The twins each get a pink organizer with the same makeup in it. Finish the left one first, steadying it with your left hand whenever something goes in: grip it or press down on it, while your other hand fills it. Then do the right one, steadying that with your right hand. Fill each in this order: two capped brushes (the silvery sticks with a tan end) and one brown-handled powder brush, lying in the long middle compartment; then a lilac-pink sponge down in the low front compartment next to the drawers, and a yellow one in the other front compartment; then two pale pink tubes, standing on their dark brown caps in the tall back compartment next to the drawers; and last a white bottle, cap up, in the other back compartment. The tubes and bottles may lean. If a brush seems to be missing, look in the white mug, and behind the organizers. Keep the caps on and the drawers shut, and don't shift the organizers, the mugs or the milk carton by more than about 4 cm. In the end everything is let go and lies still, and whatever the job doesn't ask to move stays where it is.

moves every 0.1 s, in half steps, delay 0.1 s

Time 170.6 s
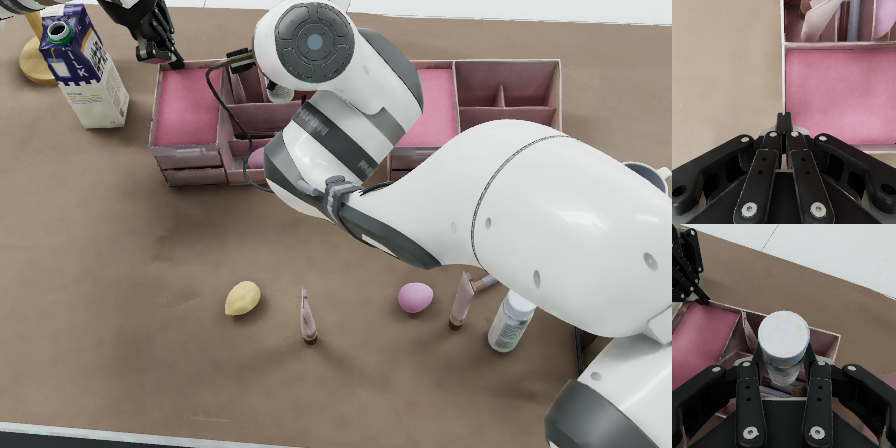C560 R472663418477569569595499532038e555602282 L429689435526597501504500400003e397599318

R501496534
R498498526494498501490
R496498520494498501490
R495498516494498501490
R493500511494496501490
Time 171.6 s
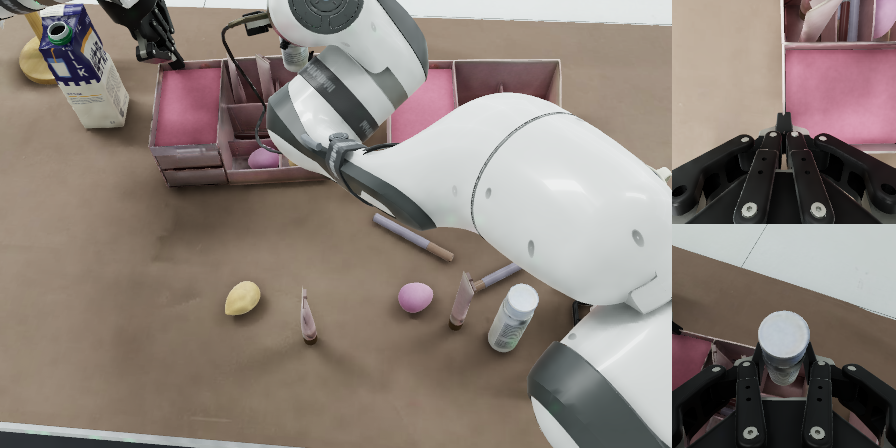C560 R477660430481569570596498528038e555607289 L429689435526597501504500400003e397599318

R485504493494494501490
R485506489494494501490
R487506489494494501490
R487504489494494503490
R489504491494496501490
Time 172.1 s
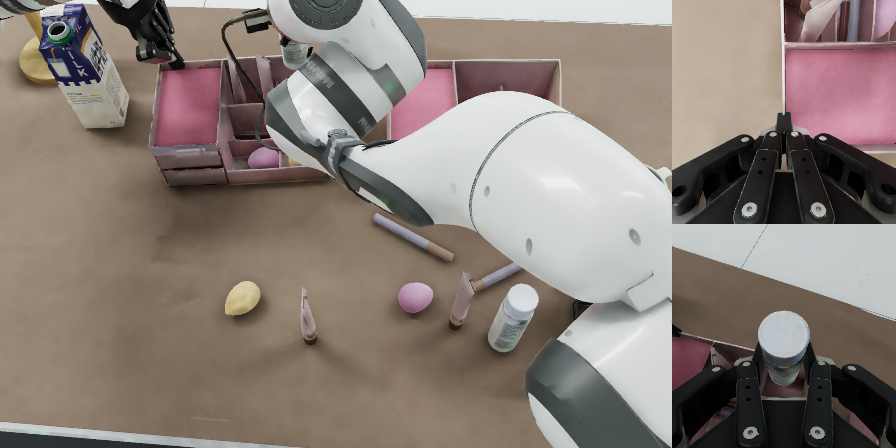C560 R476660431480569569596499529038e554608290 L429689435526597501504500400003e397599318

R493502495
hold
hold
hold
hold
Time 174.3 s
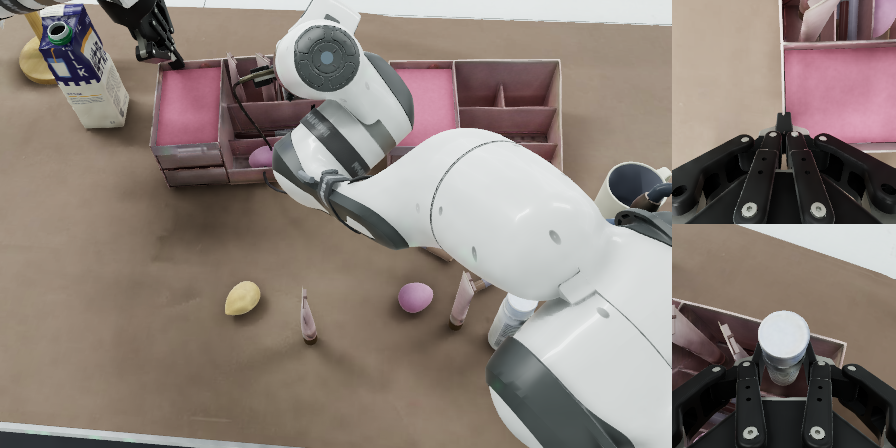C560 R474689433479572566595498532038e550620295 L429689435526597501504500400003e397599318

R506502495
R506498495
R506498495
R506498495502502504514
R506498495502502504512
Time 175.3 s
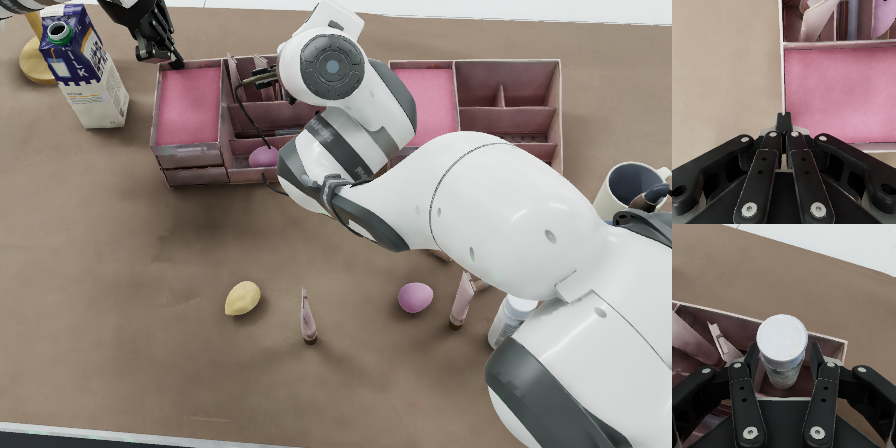C560 R474690433478570568595501531050e550621296 L429689435526597501504500400003e397599318

R501498492
R501498492
R499500494
hold
R502484500
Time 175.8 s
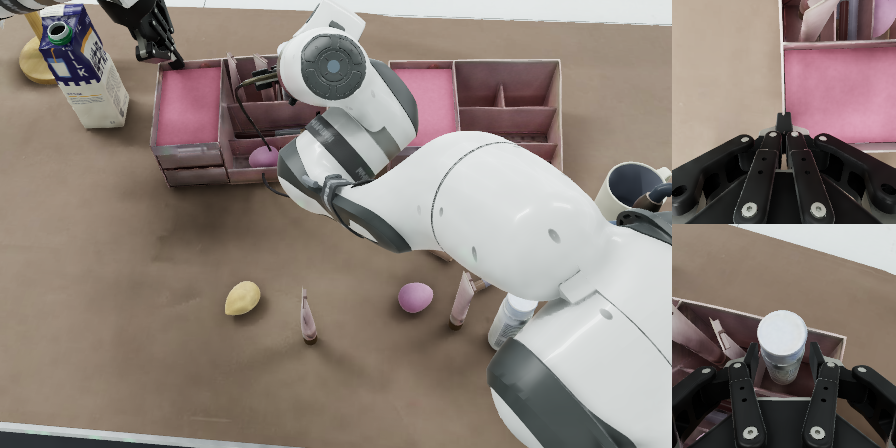C560 R474689432478571567595501531050e550619295 L429689435526597501504500400003e397599318

R502466502
R502436502
R504416502
R502414502
R500410502
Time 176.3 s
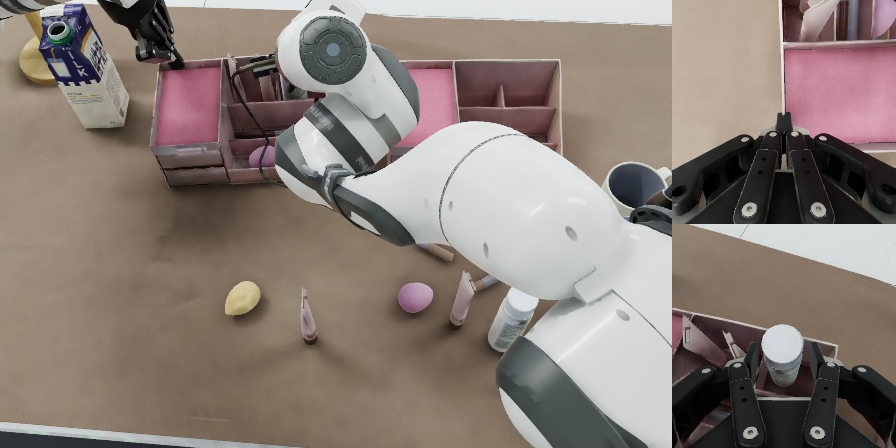C560 R475679432478571567596502530050e552615293 L429689435526597501504500400003e397599318

R498410504500496496500
R497408506501494494500
R495432509502494496500
R521452508500484496500 L500500498500502500528
R547470510500472496500 L500500498500502500528
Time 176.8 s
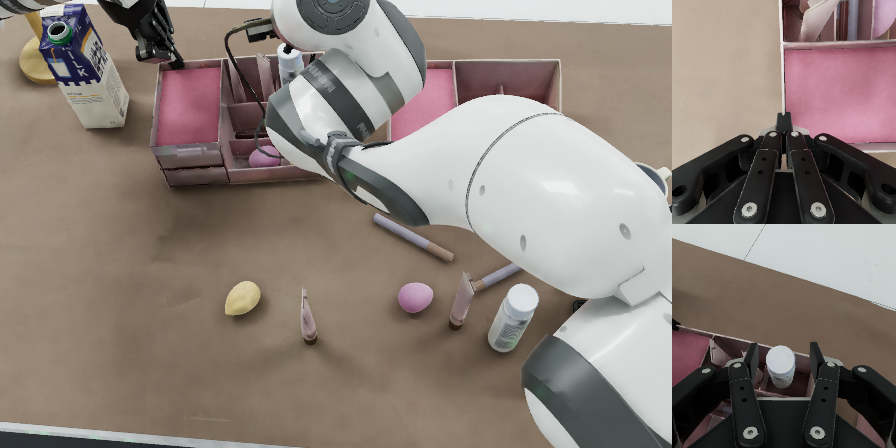C560 R476664431478571567595501530050e555609291 L429689435526597501504500400003e397599318

R569480510498466496500 L500500498500502500528
R587488506498464498492 L500488500500500500516
R592494500498462500492 L498474500
R592502494498462500493 L498464500
R592508492498462502500 L500444498
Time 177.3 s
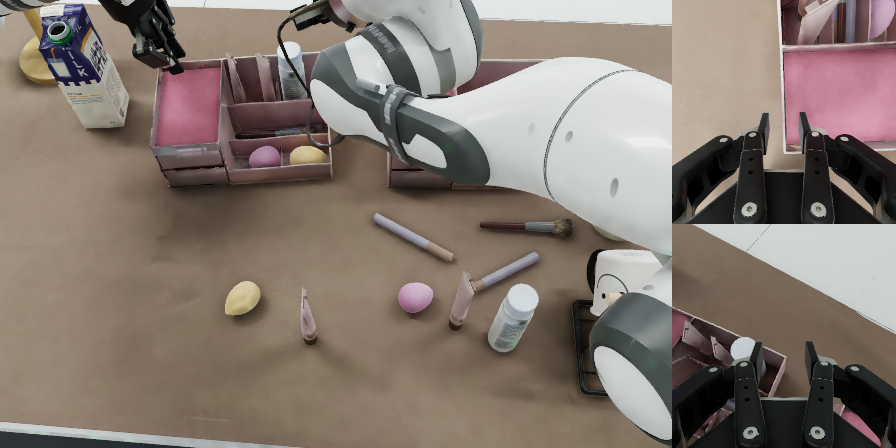C560 R492662433467573560586498551042e568602294 L429687435526597500503500400032e397598317

R592510494498464502500 L500430496
R594512498500464502500 L501418494500500502500
R566506500502474502500 L500440496
R568508502500474502493 L522460480500502502500
R570510500498472502493 L545480464502504502500
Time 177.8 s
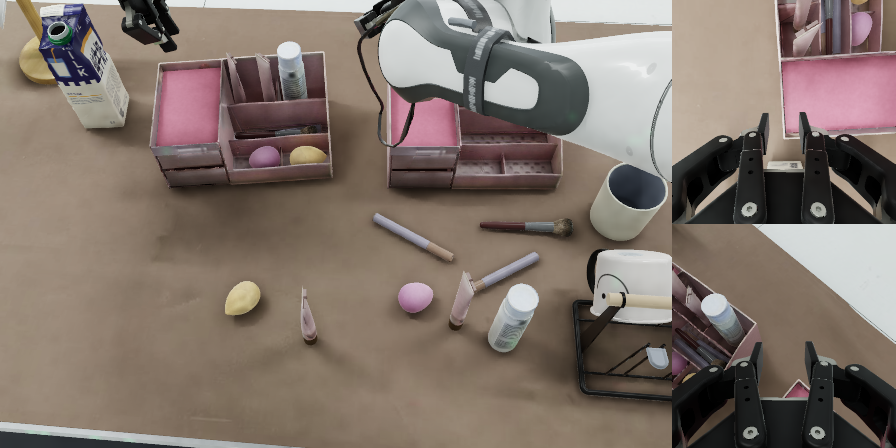C560 R506665432457574552575497566042e581597295 L430675435526596500500500400032e398597315

R582512501498468502494 L564488450502508502500
R569504506498478504500 L548496456502506502500
R573504508498476504500 L546504450504506504500
R575506505498474504500 L548512448504506504500
R583508505498468504500 L557518441506508501500
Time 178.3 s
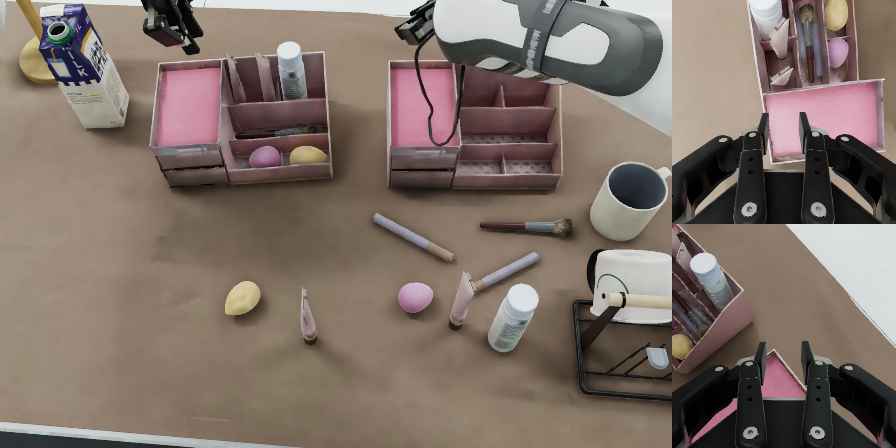C560 R519668431450575543563497578035e590596296 L441672428526596499493500400032e400594312

R567502508501476506500 L542516454506506501500
R571502512501476506500 L544520452506506501500
R573504513501474508500 L548520450508508501500
R582506515499470508500 L557524443508510501500
R564500520501476510500 L542520454508506501500
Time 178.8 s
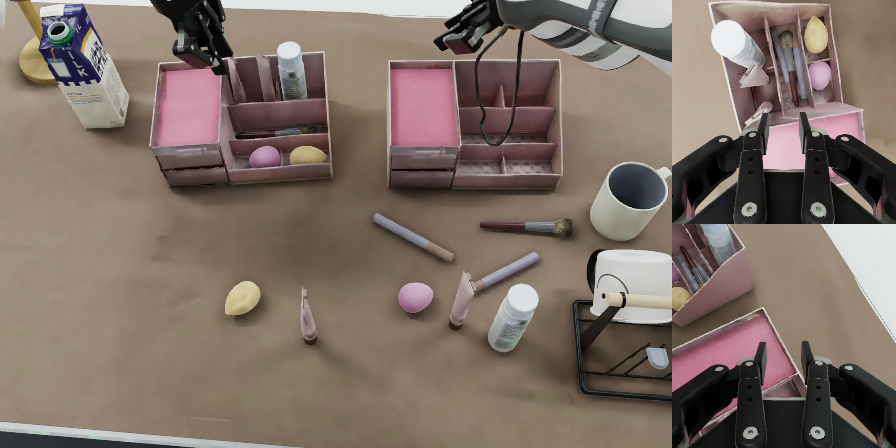C560 R533672429446578532548497588035e598595297 L453674420526597498486502401032e403590307

R567498528501476510500 L544520450508506501500
R565500532503472512500 L546522450508508501500
R575504535501468512500 L555526443508510501500
R560500541503476514500 L540520454506506499500
R566500544503476514500 L544522454508508499500
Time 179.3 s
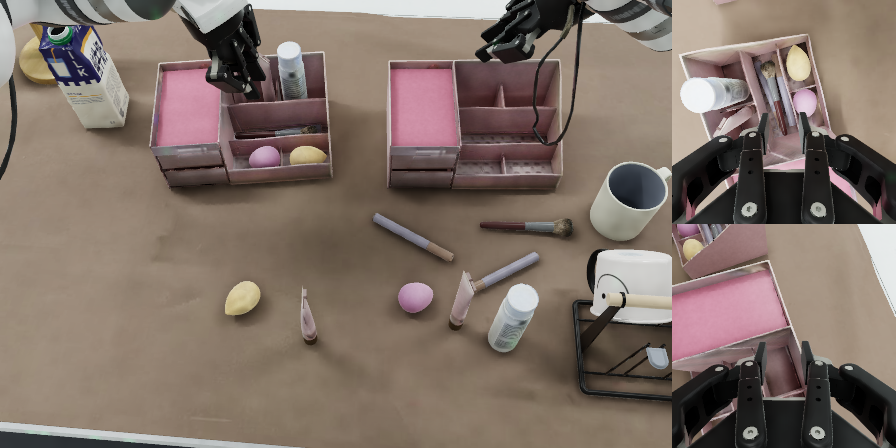C560 R547675427442579520532499595035e604597299 L464678411525597498479503402032e405588303

R572504542503474512500 L546522452508508501500
R582506539503470510500 L555526447508510501500
R570504540505476510500 L540522456508508501500
R574506542505478508500e547568550 L542522456508508501500
R576510539505476508500 L542524454508508501500
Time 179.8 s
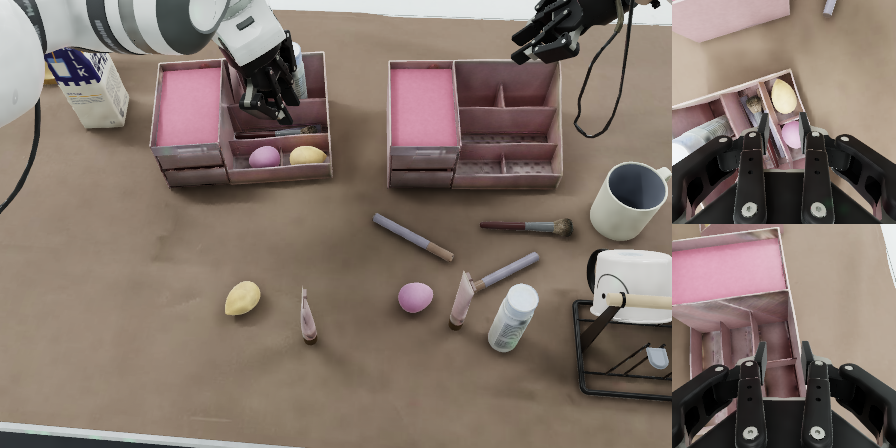C560 R559678427439579509516501599035e610603303 L476682403526597497472505404032e408587300

R582510537503472508500 L552528449508510501500
R566504538505480510500 L536522459508506501500
R548500542505488510500 L540524458508508501500
R527496538507494509500 L542524456510508501500
R515494533505496508500 L552528451510510503500
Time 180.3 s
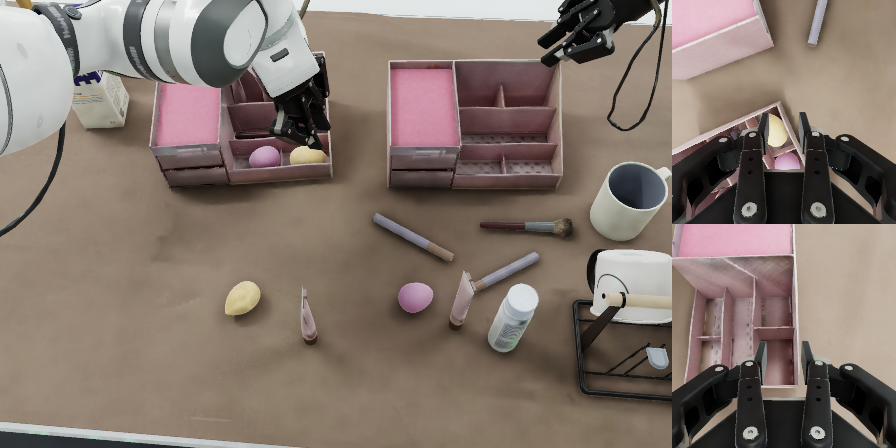C560 R569680428438579500503503600035e615610309 L488686394526596497464507407032e410586299

R515492529505498508500 L537524461510506503500
R517492529505498508500 L537526461510508503500
R517492529507500507500 L539530460510508503500
R516492527507502505500 L546534456510508505500
R512488519504502504500 L533528467510506505500
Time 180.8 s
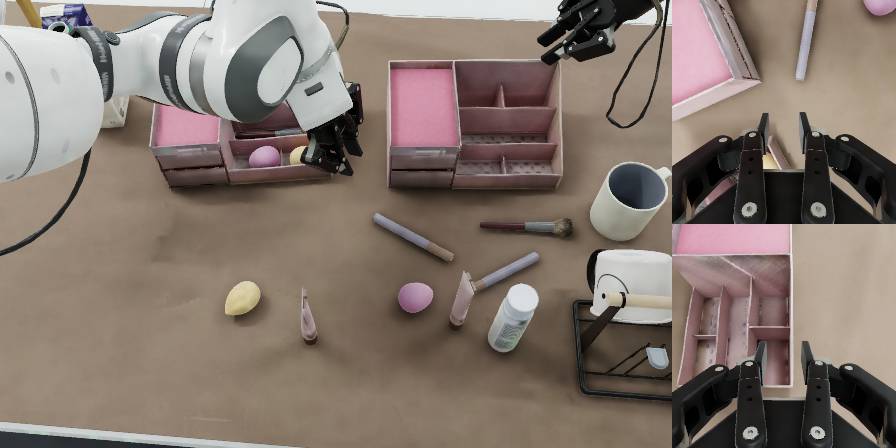C560 R570681430436577500502502600035e615613310 L499690385527596497457509410032e413586298

R507486511 L539534468510506505500
R500486504 L542538470510506505500
R498492500 L545542470510506505500
R498498496 L542542474508506503500
R499502494 L534542481508504503500
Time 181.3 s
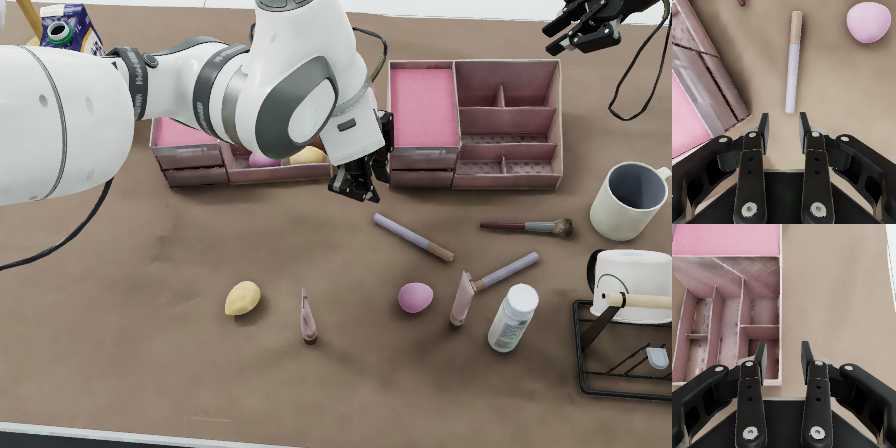C560 R571679432435576502502500600035e616615311 L507694377526597497451510413032e416587297

R499502494 L525542490508502503500
R500502496 L518540494508500503500
R500502496 L516536497508500501500
R500502496 L512530499508500501500
R500502496 L510528499508500501500
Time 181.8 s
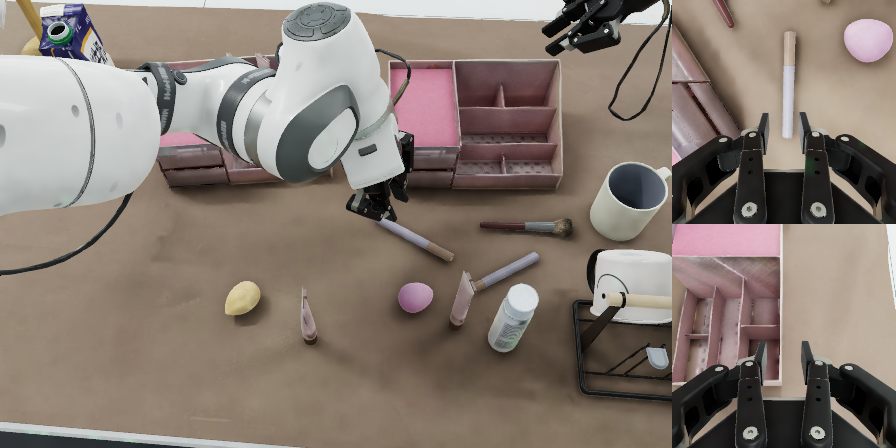C560 R571679432435576501502500600035e616615311 L513700374526597497447511416032e418588299

R502502496 L508526499508498503500
R502502496 L510524499508498503500
R502502496 L510524497506498501500
R502502496 L508522499506498501500
L502518504506498501500
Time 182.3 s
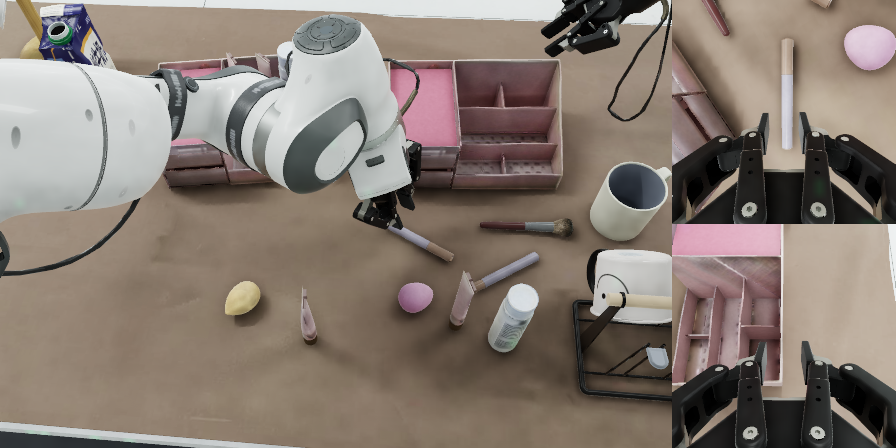C560 R570679432435576501502500600035e616615311 L515702372525597497446512417032e419589300

L501516506506496501500
L499512508506496501500
L499512508508496501500
L499512508508496501500
L498510504506498501500
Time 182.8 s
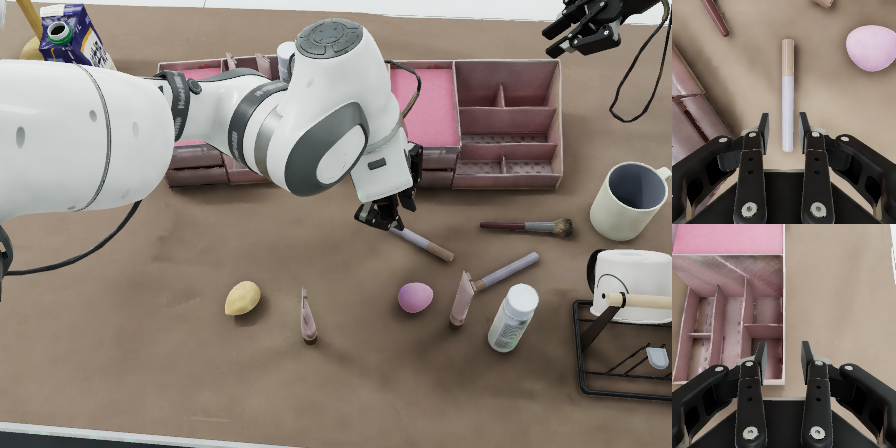C560 R571679431436577501502501600035e616614311 L515703372525597498446513417032e419590301

L500508500
R498500504
R498500504
R498500504
hold
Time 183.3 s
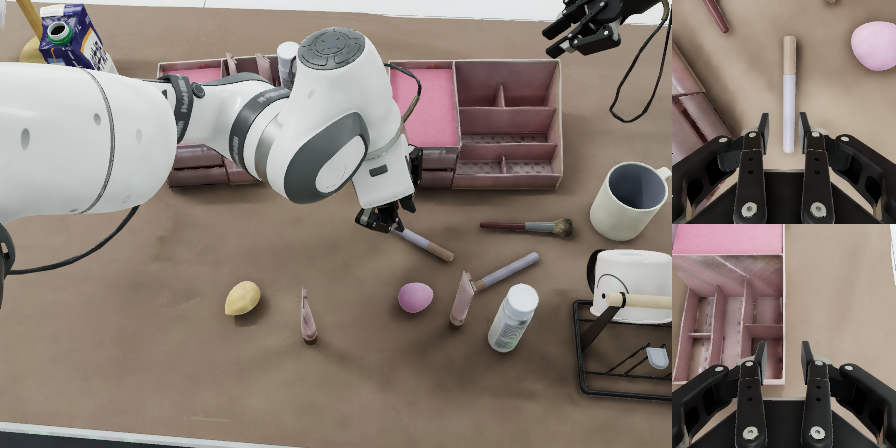C560 R571679431436577501502501600035e616614311 L515704373525597500446514417032e419590301

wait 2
R500522502 L498520500
R500546500 L498540500
R500552500 L498548500
R498550500 L500550500
R498532502 L500538502
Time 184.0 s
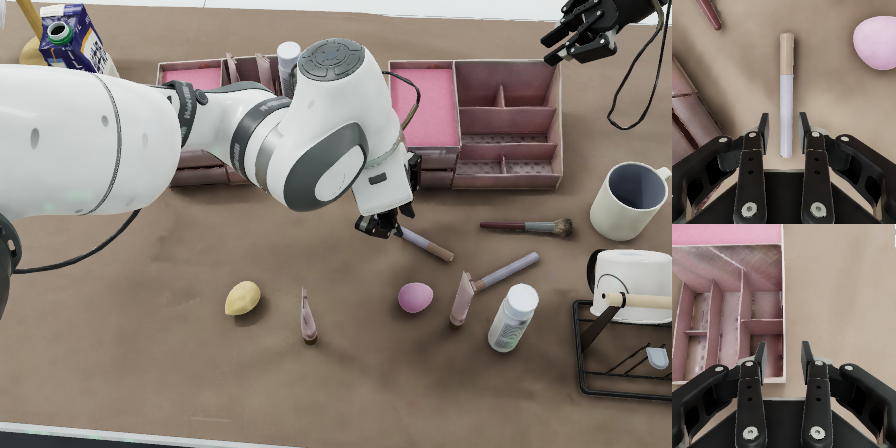C560 R571684431437578501504501600035e616614311 L515708372525597501446514417032e420591303

R498518504504496504500 L498524504
R499508506504496504500 L499514506
R499504506504496504500 L497510506
R498502504504496504500 L497506506
R498502504504496504500 L497506506
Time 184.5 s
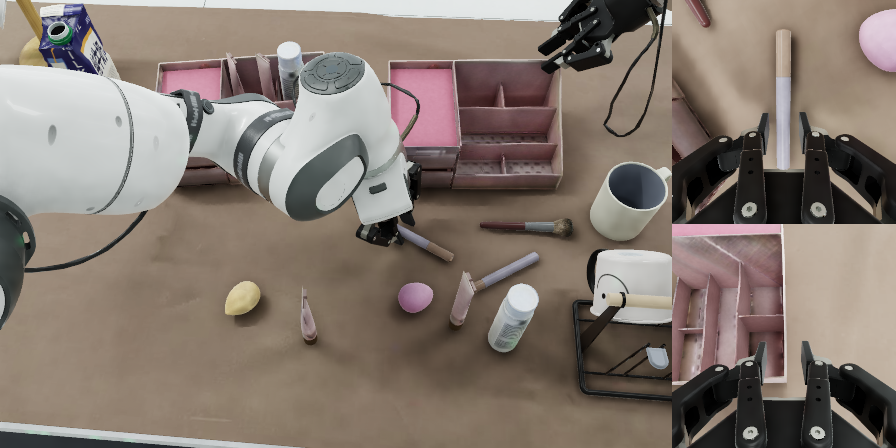C560 R571687431437578502504501600035e616614311 L515713372525597500446514417032e420593305

R498502504502496504500 L497506506
R498502504 L497504506
L497504506
R498498504 L497504506
R498494504500500504465 L496504504500498502469
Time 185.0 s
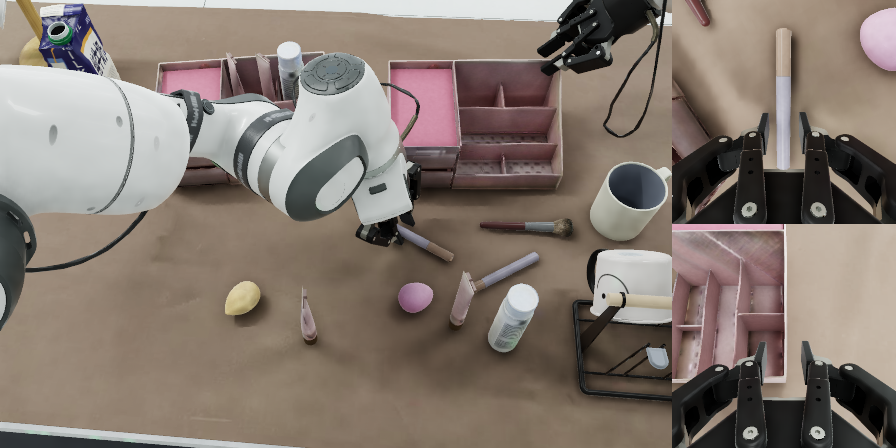C560 R571688431437577501502500600035e616615311 L515713372525597500446514417032e420593305

R498492504500500502465 L498502504500498500469
R498494504500500502467 L500500502500500500470
R498496502500500502483 L500500502500500500486
L502500500498500500488
L502500500498500500488
